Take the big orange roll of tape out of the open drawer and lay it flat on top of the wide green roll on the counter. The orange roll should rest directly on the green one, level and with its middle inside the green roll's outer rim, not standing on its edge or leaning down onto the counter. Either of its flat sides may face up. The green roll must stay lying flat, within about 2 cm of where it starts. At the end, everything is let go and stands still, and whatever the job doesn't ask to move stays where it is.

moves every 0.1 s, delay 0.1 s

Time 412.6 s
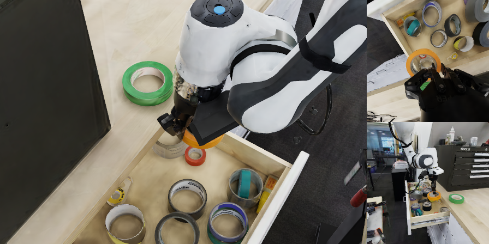C555 R498678371488599507420495441019e588537345

R476464533500474495490
R473470536499475495490
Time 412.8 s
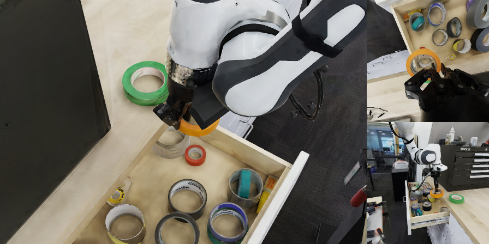C555 R495672375490599505431497428019e590536346

R469480539499475494490
R466487541498475494490
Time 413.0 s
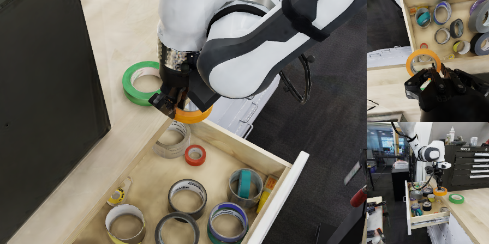C555 R492669379493600504441499419019e589537348

R463496543498476494490
R464500543498479495490
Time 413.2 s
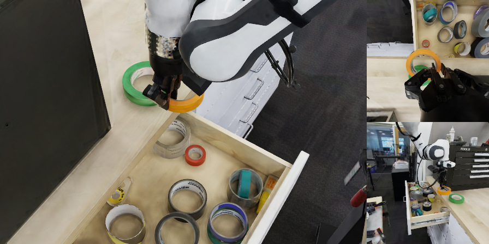C555 R489668382495600502449499414019e587539351

R467502540499483496490
R472503536500487497490
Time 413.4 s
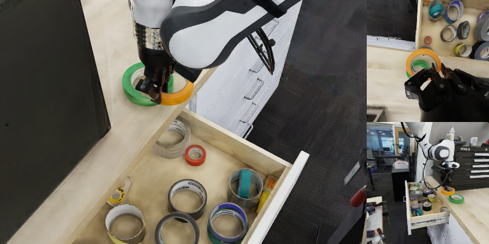C555 R484670387497600500458499409019e583543354

R477501532501491498490
R482499529502493498490
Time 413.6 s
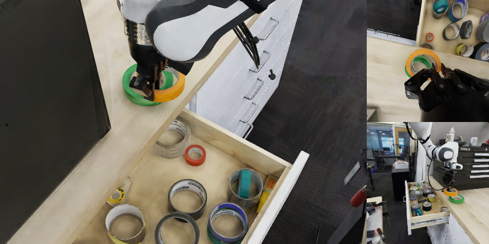C555 R480672390498600498465497406019e579548358

R486497528503495498490
R490495526503496498490
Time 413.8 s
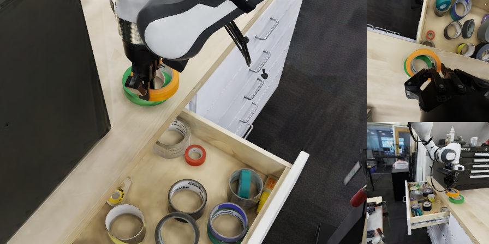C555 R478674391498600497468497405019e578550359

R491494525503497498490
R493493525503497498490
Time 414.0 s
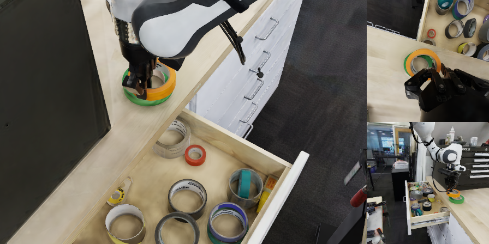C555 R476675392499600497469497405019e576552361

R493493525504497499490
R493493525504497499490
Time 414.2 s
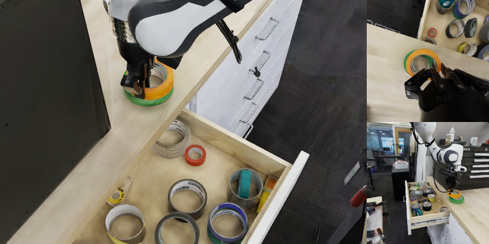C555 R475675393499600496471496404019e575553361

R496492523504498499490
R498490521504499498490
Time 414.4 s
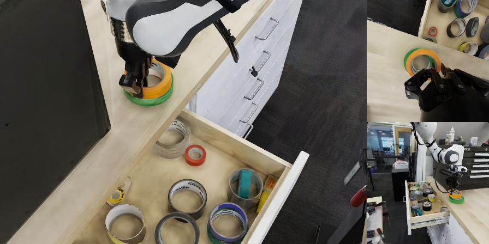C555 R474676394499600496472496404019e574554362

R500489520504499498490
R500488519504500499490
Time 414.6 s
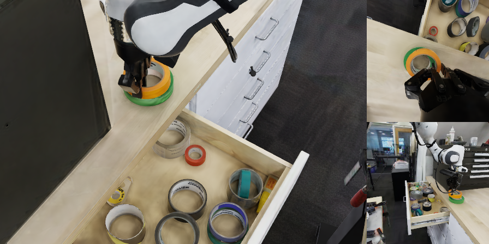C555 R474676395499600496472496404019e574555362

R500488518504500499490
R501488518504500499490
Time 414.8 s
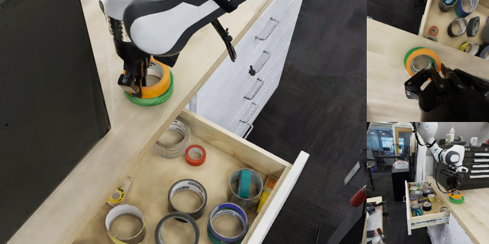C555 R474676395500600497473497404019e574555363

R501490515503500499490
R501493510
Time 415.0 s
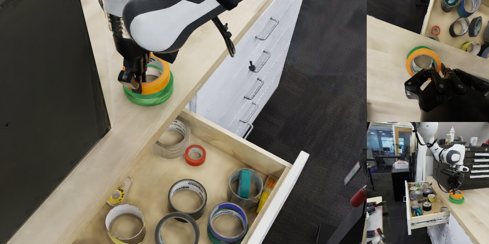C555 R474675398500600499473499404019e574555363

R501496504
hold
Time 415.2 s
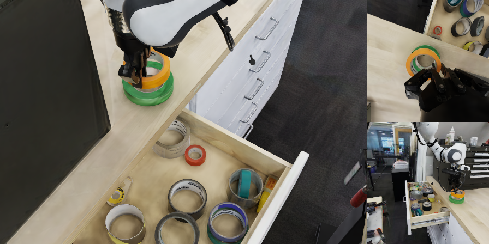C555 R474674400500600500473500404019e574555363

R500500497
R500500497
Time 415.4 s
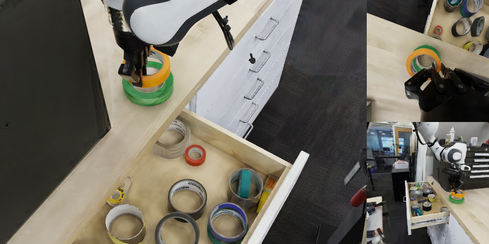C555 R474673400500600500474500404019e575555363

R501500498
hold
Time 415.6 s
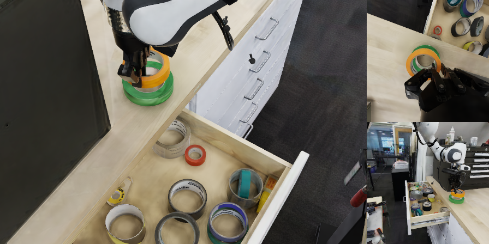C555 R474673399500600500473500404019e575555363

hold
hold
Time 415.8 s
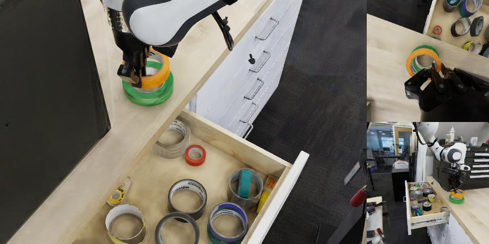C555 R474673399500600500473500404019e575555363

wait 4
R501504500
R501506500
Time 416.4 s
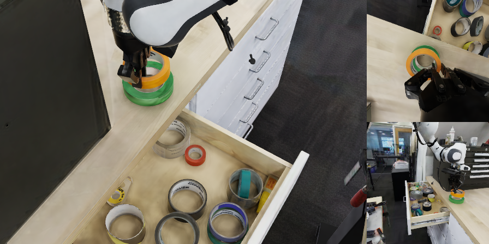C555 R474673399501600499473500404019e575555363

R500508500
R499510500
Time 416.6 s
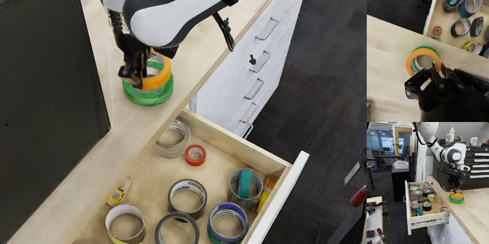C555 R474674399501600499473500404019e575555363

R498512501
R497512501
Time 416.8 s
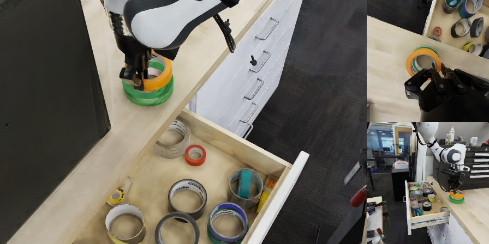C555 R475675399502600499473500404019e574555364

R496513502
R495513502
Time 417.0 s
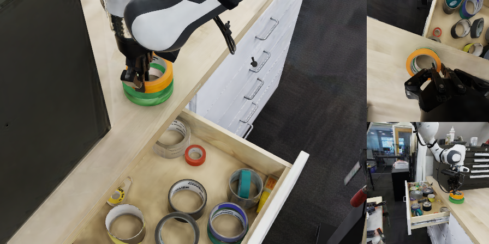C555 R475676398502600499473500404019e574556364

R494513503501501503490
R494513503501501503490
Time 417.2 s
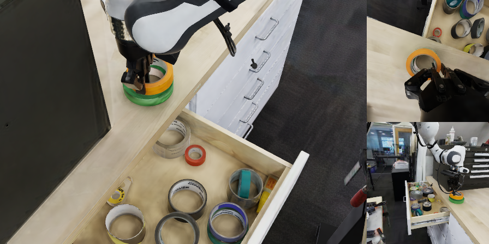C555 R475678398503600499473499404019e574556364

R494513503502500503490
R494513503
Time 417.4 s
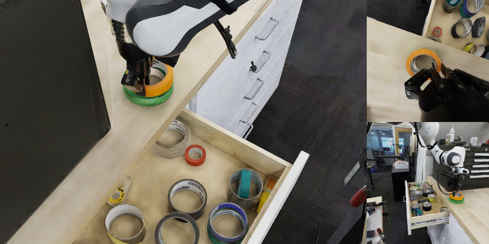C555 R475679398502600499472499404019e573557364

R494510503
R495510503
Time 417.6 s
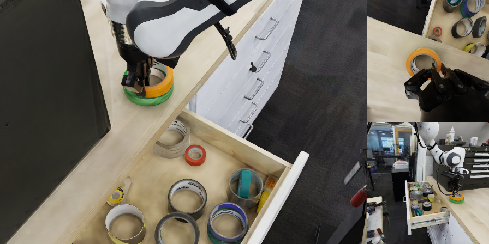C555 R475680398502600499473499404019e573557365

R500500500500500500490
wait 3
R500500500500500500526
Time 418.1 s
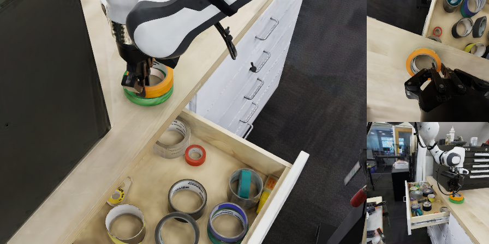C555 R475680398502600499473500404019e573557365

R500499500500500500526
R500499500500500500526
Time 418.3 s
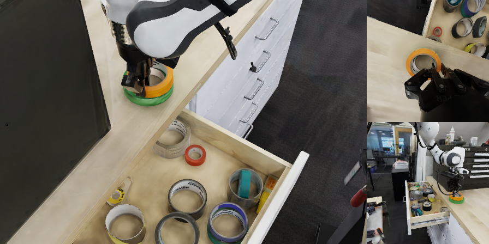C555 R475680398502600499473500404023e573557364

R500498500500500500518
R499489499500500500508
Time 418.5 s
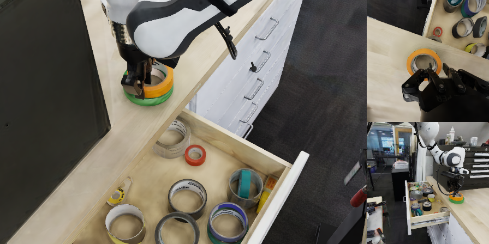C555 R476680399502600499473500404045e573557364

R499479498
R503460499499500500517
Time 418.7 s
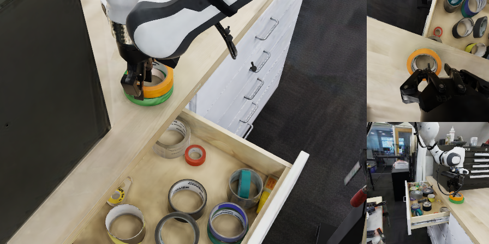C555 R475679399502600500473500404045e573557364

R506444499499500500517
R515437498499500500539
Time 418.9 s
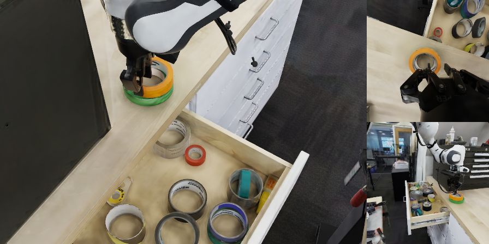C555 R476675399503600500472501404049e575555363

R523436498498499501530
R521456496498498501520
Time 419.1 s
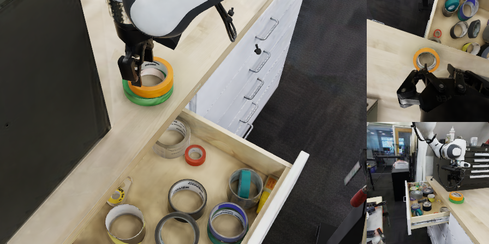C555 R477665400503600501471502404067e577551361

R518476495497498501511
R511493493497498500500
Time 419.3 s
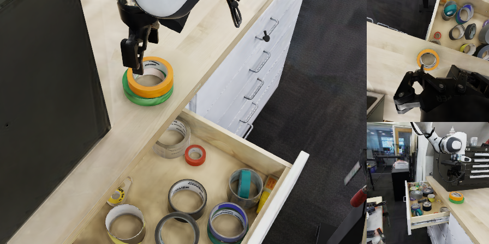C555 R480656401502600502471503404083e581546358

R506502492496498500500
R503504493496498500500
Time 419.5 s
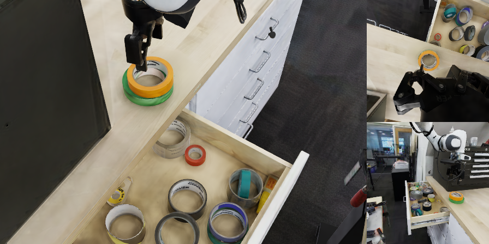C555 R481656400503600502471503404083e582545357

R501502494497498501500
R500500496497498501500
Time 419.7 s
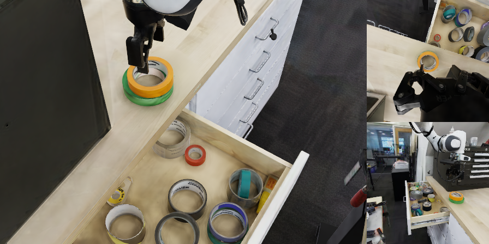C555 R482657400503600501471502404083e583545358

R499499498
hold
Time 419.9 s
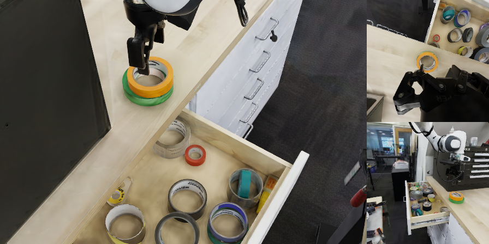C555 R482657399503600499472500404083e583545358

hold
hold
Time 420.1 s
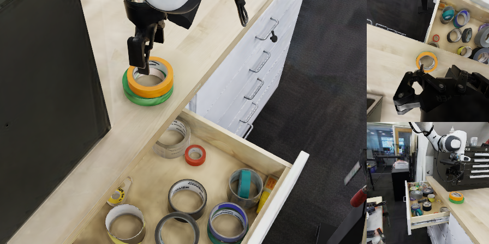C555 R482657399502600499473499404083e583545358

hold
hold
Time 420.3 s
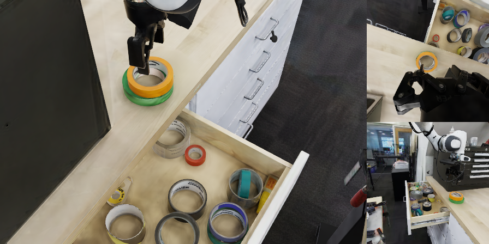C555 R482657399502600499473499404083e583545358

hold
hold
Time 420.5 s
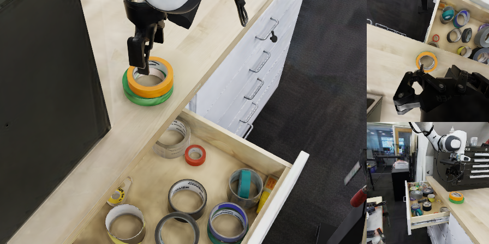C555 R482657399502600499473499404083e583545358

hold
hold
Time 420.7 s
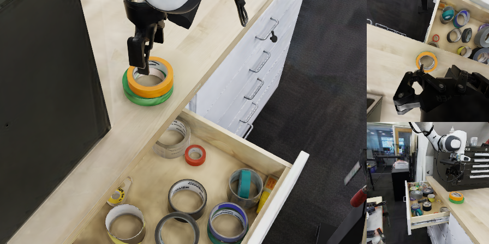C555 R482657399502600499473499404083e583545358

hold
hold
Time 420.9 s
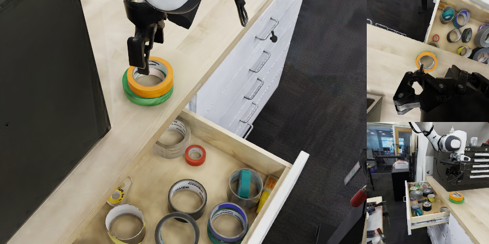C555 R482657399502600499473499404083e583545358

hold
hold
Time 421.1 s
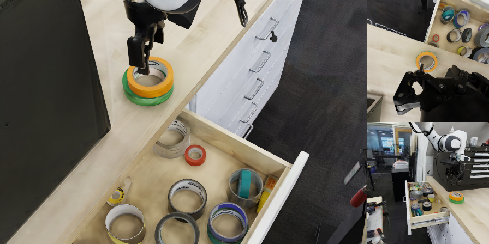C555 R482657399502600499473499404083e583545358

hold
hold
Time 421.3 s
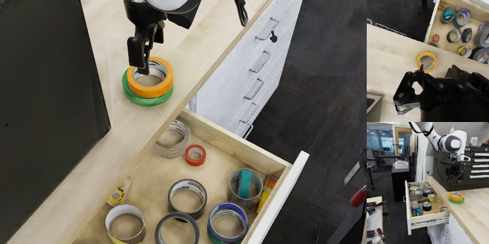C555 R482657399502600499473499404083e583545358

done
